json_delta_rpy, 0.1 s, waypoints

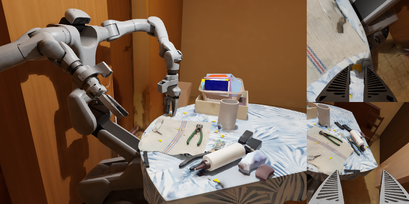R 369 -271 191, 76 0 -65, 30 -89 34, 119. L 432 203 20, 0 0 -100, -87 50 1, 42. Camera 729 -915 510, -32 88 -34, 94 34 0

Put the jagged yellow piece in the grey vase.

{"left": {"position": {"x": 1.0, "y": 0.1, "z": -2.9}, "rotation": {"roll": 0.1, "pitch": -0.1, "yaw": 0.0}, "grip": 0.36}}
